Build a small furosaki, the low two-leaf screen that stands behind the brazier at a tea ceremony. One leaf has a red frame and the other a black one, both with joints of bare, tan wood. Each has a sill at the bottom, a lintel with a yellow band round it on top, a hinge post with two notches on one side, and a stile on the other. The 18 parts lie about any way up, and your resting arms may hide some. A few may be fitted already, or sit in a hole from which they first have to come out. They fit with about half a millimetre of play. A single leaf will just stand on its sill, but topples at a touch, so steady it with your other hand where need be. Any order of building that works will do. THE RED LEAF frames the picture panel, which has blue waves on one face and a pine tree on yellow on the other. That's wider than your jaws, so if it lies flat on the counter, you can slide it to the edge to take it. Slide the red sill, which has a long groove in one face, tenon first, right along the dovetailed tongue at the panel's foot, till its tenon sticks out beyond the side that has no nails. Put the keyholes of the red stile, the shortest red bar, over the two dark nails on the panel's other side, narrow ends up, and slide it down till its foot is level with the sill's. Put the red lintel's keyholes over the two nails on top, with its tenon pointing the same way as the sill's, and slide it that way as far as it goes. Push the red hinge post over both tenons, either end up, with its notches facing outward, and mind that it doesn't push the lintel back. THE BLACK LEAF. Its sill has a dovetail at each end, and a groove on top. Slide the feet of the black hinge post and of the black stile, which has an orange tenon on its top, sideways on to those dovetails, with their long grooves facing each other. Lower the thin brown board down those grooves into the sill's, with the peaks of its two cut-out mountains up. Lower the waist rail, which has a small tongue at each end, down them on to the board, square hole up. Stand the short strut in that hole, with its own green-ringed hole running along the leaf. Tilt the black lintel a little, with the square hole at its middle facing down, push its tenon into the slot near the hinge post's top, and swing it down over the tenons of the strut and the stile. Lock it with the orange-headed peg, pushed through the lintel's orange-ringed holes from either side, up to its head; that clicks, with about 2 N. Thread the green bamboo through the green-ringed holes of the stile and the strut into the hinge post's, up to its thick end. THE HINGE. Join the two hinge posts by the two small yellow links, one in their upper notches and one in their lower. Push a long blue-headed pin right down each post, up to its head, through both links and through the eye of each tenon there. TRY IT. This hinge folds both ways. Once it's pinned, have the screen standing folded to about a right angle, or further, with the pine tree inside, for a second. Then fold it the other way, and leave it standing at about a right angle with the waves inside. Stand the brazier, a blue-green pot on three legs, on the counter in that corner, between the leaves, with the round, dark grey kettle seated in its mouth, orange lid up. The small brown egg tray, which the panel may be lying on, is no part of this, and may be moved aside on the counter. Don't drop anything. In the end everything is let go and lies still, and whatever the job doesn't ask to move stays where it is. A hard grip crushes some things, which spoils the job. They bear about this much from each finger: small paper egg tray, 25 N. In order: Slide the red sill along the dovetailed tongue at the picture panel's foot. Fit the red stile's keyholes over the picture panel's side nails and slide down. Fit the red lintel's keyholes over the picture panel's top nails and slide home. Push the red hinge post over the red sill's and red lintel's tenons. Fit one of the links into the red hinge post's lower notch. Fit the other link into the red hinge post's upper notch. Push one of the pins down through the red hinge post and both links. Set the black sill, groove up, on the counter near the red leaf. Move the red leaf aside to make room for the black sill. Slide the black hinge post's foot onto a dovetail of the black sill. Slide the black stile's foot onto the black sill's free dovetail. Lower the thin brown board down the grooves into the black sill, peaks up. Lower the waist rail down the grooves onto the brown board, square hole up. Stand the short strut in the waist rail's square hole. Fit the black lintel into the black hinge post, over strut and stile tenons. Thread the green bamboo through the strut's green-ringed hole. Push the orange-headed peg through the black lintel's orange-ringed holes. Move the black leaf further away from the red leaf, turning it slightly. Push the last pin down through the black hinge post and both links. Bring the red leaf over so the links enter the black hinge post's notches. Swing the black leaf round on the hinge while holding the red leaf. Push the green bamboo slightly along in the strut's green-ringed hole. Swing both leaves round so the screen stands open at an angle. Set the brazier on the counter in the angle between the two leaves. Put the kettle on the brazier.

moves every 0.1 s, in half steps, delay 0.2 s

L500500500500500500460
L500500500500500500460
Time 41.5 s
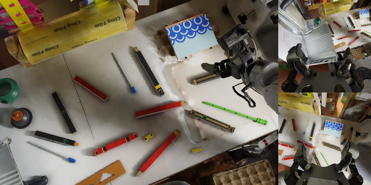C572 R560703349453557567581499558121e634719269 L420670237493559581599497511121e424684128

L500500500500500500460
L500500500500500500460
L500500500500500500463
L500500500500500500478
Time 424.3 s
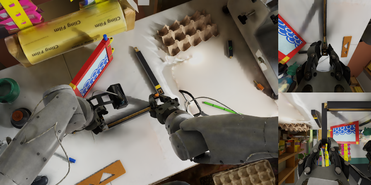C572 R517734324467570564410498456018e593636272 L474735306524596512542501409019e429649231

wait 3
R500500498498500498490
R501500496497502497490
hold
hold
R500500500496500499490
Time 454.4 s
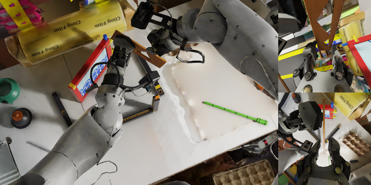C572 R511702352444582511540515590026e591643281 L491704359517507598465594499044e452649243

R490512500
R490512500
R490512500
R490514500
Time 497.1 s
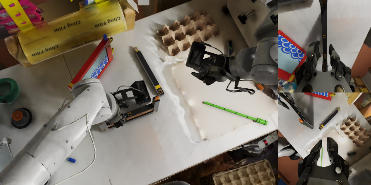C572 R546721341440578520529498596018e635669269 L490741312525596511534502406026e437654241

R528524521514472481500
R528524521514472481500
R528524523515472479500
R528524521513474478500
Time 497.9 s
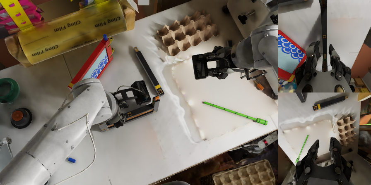C572 R558730349458589517485475595035e630666274 L490741312525596511534502406026e437654241

R535524518515472477500
R535522520513472476500e470464506
R533524519513474478500e478482507
R533524519513474478500
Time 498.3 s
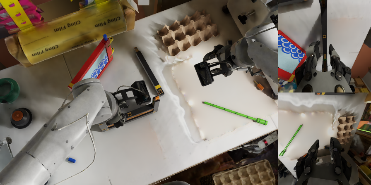C572 R563735353467592519461468586035e625661276 L490741312525596511534502406026e437654241

R531526517513472478500
R527526518514472481500
R527526518514472481500e472472504
R527526516513472480500e460458504
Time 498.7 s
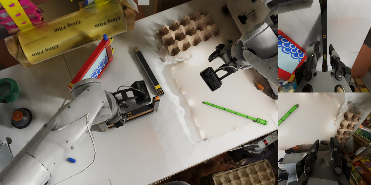C572 R570740357478595524439468572035e622659277 L490741312525596511534502406026e437654241

R537522516514472474500
R533524518513472476500
R529526517513472478500
R530528515511472480500e476484505
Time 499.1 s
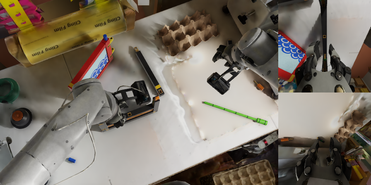C572 R576745361486594530421471554035e618655278 L490741312525596511534502406026e437654241

R531528515511472480500e476484505
R535526516513472476500
R533526516513472476500
R530526513513476480500
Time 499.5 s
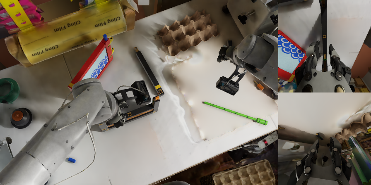C572 R581749366493592538408479533035e615653279 L490741312525596511534502406026e437654241

R525522509510480484500
R521520507507484487500
R513512505504490493500
R510510502502492492500
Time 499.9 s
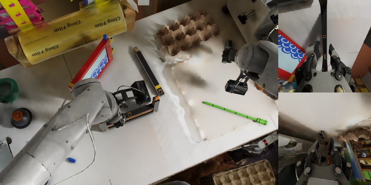C572 R586753369497589545402489515035e614653280 L490741312525596511534502406026e437654241

R511508505504492493500
R511510506504492493500
R511510505504492493500
R511510505506490493500
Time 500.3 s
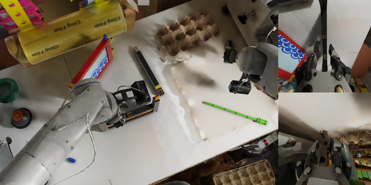C572 R588755370499588548401494509035e613653280 L490741312525596511534502406026e437654241

R511510505504490493500
R510508500501494494500
R506504501
hold
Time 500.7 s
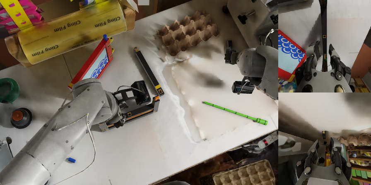C572 R590757371499586550400498502035e613654281 L490741312525596511534502406026e437654241

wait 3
R500512508
R500524516
R500528516
R501522513
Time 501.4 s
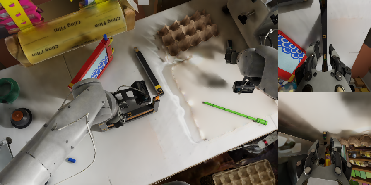C572 R590758372500586551400499502035e612655282 L490741312525596511534502406026e437654241

R501514506
R499512506
R499512506
R499512506
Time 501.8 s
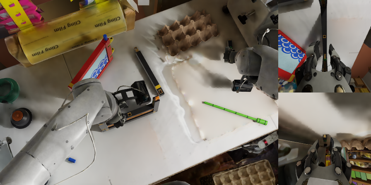C572 R591762374500586551400499501035e611658285 L490741312525596511534502406026e437654241

R499512506
R499512506
R501512506
R499506504500502502465
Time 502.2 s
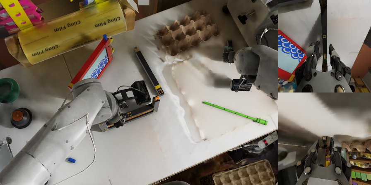C572 R591764376500586551400499501035e610659286 L490741312525596511534502406026e437654241

R500502502500502502465
R500500500500500500477
R500500500500500500487
R500500500500500500487
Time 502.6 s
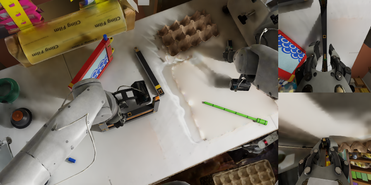C572 R591765376500586551400499502013e610660287 L490741312525596511534502406026e437654241

R500500498500500500487
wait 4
R500470500
R500440500
R499452504
R499480504
hold
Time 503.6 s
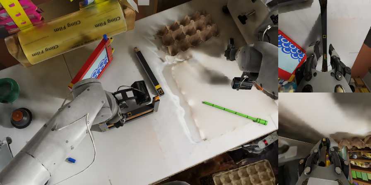C572 R591759376500586551400499502013e610657285 L490741312525596511534502406026e437654241

hold
hold
R497500493497500503490e505500497
R486498479492498517490e521500486
R472492461488496534490e543500473
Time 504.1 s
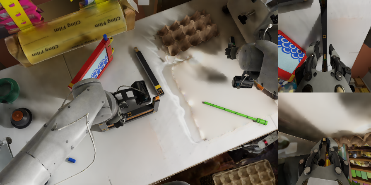C572 R591758376500586551400498502013e611656284 L490741312525596511534502406026e437654241

R455482443483494548490e560506460
R432468426483486560490e573514448
R408446414485478570490e580526442
R390422402487470579490e581542440
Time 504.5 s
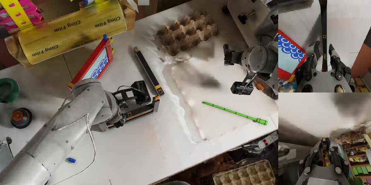C572 R582756366474587541404472498013e619657278 L490741312525596511534502406026e437654241

R380398394492462582490e578556443
R384380386499454580490e568568450
R395368383508448577490e556574459
R413366385515450571490e544576469
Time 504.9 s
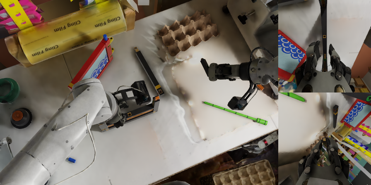C572 R560739345423561519436426481013e634666267 L490741312525596511534502406026e437654241

R436380392517454561490e531572478
R454398404519458551490e521564488
R471426426518468539490e511550496
R485456456511482523490e506530499
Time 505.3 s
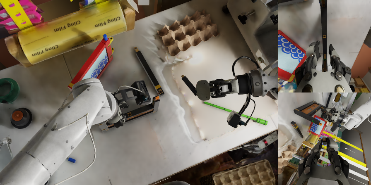C572 R544714321402519490487410458013e643679261 L490741312525596511534502406026e437654241

R493482484504494509490e502512498
R498494498
hold
hold
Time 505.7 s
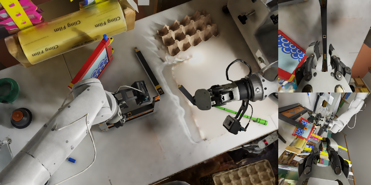C572 R541707313402506480504413452013e644685261 L490741312525596511534502406026e437654241

hold
L502500498498500498500e500500500
L505498497495496495500e502502502
L509498498492492492500e503504505
L511498494488490489500e507506508
L518498492483488486500e508508510
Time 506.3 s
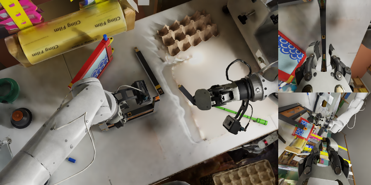C572 R541707313402506480505413452013e644685261 L491740311527596510536499407026e437654241

L524492493479486483500e510512512
L529488496480486479500e512512513
L535482499479486475500e512512513
L536476504479486475500e513514513
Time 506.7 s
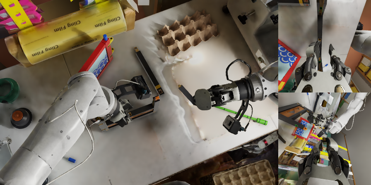C572 R541706313402506480505413452013e644685261 L494739310536593502542485411026e439655242

L539468509480486471500e513514513
L541462511482488469500e513514513
L538458514484488470500e513514513
L539452517486490468500e513514513
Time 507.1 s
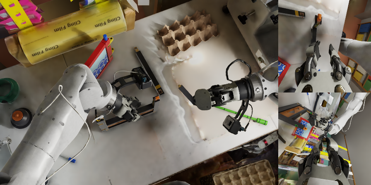C572 R541706313402506480505413452013e644685261 L504731310557582492545460420026e442658245

L536450522488490469500e514514511
L532450523490492469500e514514511
L526450522494494472500e512514511
L522454521495494474500e510512508
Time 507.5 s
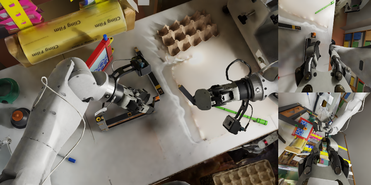C572 R541706313402506480505413452013e644685261 L512720313575565489539443428026e444661247

L518458518498496479500e510510508
L513468515500498484500e509510506
L510476512499498487500e507508506
L507488508500498492500e505506503
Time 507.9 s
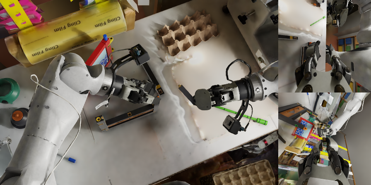C572 R541706313402506480505413452013e644685261 L516710317586551490531435431026e446663249

L503498503e502504502
hold
hold
hold
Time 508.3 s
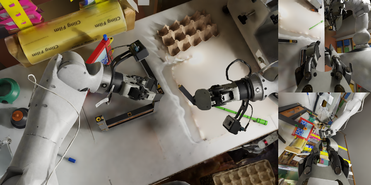C572 R541706313402506480505413452013e644685261 L517707318588546491528433431026e447663249

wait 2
L504498499497500497500e502504502
L513494497492498488500e503508505
L523492497486496479500e505512505
L529492498482494471500e507516508
L528492502479490467500e507518508
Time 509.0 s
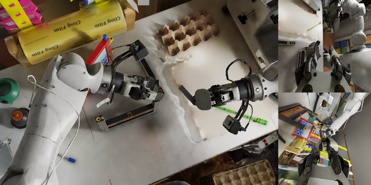C572 R541706313402506480505413452013e644685261 L519706318591540491524429434026e447664250

L521492507479488467500e505518507
L514494511480488471500e505518507
L510496512484490478500e505514505
L507500508490494488500e505510505
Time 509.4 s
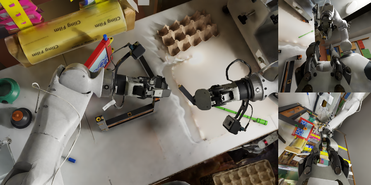C572 R541706313402506480505413452013e644685261 L524702320599515494509416446026e448667251

L503502503497498495500e503504503
hold
hold
hold
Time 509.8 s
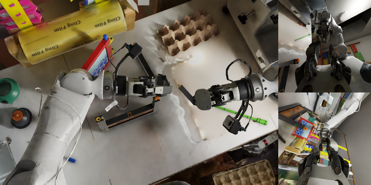C572 R541706313402506480505413452013e644685261 L525702321600506497504413451026e448669252

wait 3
L508502500500500500507
L515502499500500500507
L518502500500500500505
L516500500
L515500499e490512500
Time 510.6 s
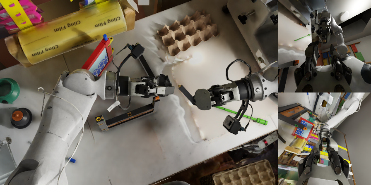C572 R541706313402506480505413452013e644685261 L527702321600506497504413452032e449669252

L513500499e485514501
L510492500
L510496500
L510500500
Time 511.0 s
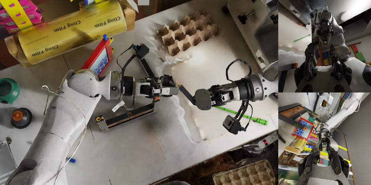C572 R541706313402506480505413452013e644685261 L530703321600507497505413451033e448671253

L511500498
L510500500e492512500
L511500498e490514500
L508494502
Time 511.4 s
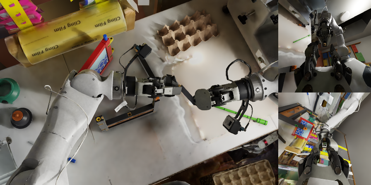C572 R541706313402506480505413452013e644685261 L532703321600507497505413451033e449671253

L508496502
L510498500
L510498500
L510500500
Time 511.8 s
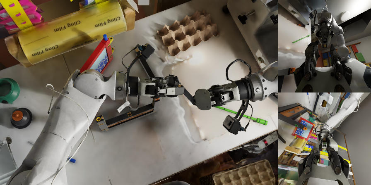C572 R541706313402506480505413452013e644685261 L534703321600506497504413451033e448673253

L508500500e494512501
L504498499500500500467e492510500
L500492502500500498467
L500496502500500500480
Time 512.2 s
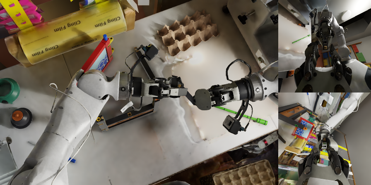C572 R541706313402506480505413452013e644685261 L536703320600507497505413451027e448673253

L500498500500500500486
L500498500500500498487
L500498502500500498487
hold
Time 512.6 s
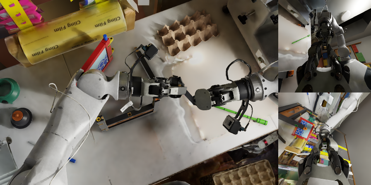C572 R541706313402506480505413452013e644685261 L536703320600507497504413451014e448674253

hold
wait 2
R500502500500500500514
R500502500500500500514
R500500500500500500511
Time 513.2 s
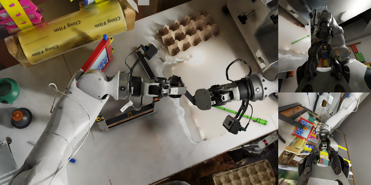C572 R541706313402506480505413452014e644685261 L536703321600506497504413451014e448674253

hold
hold
hold
hold
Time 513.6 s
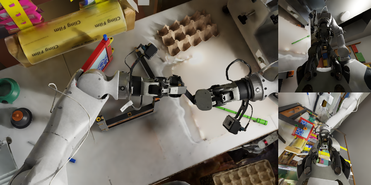C572 R541706313402506480505413451026e644684260 L536703321600506497504413451014e448674253

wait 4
R516500503
R527498506
R531500509
R518500504
R516500503
R516498503
